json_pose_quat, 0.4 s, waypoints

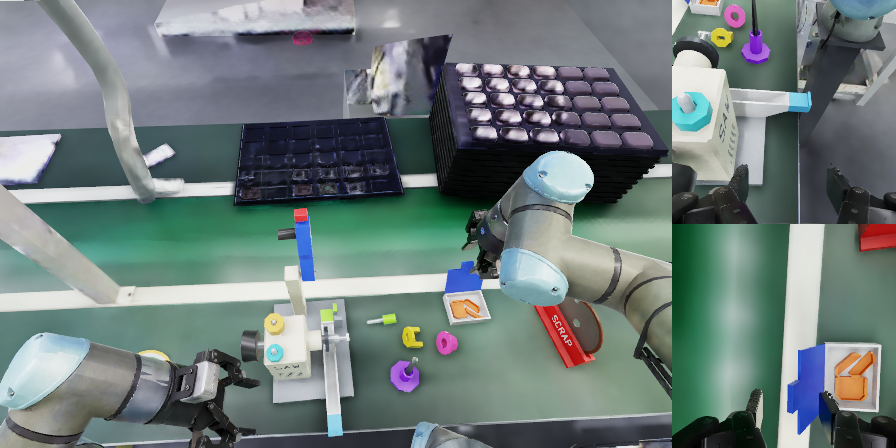R 424 -276 118, 14 2 -99, -99 -6 -14, 49. L 165 162 126, -6 -58 -81, -100 -3 9, 66. Camera 86 26 770, 56 -3 -83, -5 -100 0
{"right": {"position": [0.424, -0.276, 0.118], "rotation": [0.054, -0.726, 0.684, -0.047], "gripper": 0.049}, "left": {"position": [0.165, 0.162, 0.126], "rotation": [0.242, 0.694, -0.651, 0.188], "gripper": 0.066}}

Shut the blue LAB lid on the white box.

{"right": {"position": [0.401, -0.276, 0.085], "rotation": [0.061, -0.725, 0.684, -0.053], "gripper": 0.048}, "left": {"rotation": [0.243, 0.694, -0.651, 0.187]}}
